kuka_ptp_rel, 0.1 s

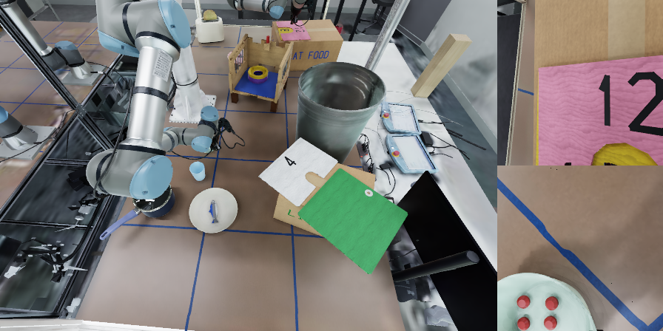R joints 13 -106 118 -50 108 38, 171 -364 46, -15 16 -98, 68 -70 -22, 4. L joints -70 -119 -92 -58 258 -27, 628 643 286, -8 58 -81, 12 -80 -59, 30. Camera 413 -1126 991, -3 57 -82, 100 5 0

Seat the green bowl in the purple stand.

R: PTP_REL {A1 0.48, A2 -0.85, A3 2.34, A4 -1.47, A5 0.35, A6 0.09}
R: GRIP(0.3)
L: GRIP(29.8)
